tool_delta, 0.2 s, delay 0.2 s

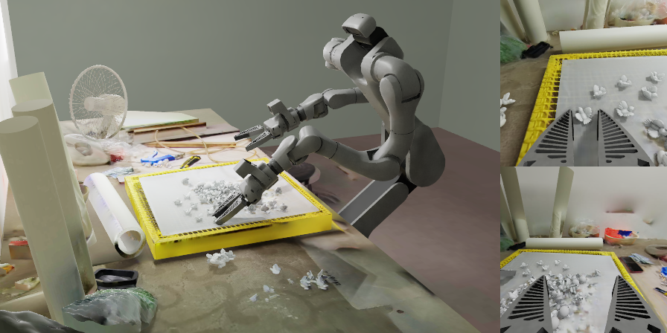R -30 658 2063, -88 36 -32, -35 -2 94, 119. L -104 805 1705, -74 65 -20, -26 0 97, 44. Camera 867, 0 34 94, 100 0 0

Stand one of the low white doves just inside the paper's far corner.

L503498506500501501488
